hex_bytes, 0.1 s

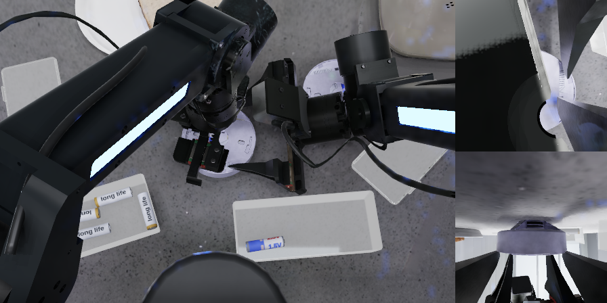R 11 672 237, -91 42 -3, 3 -1 -100, 82. L -18 668 236, 0 100 0, -27 0 -96, 55. Camera 719, 0 95 30, 100 0 0

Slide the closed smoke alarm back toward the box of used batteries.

8027FB7FE80080080003A7FE7FD80780180184E7A1
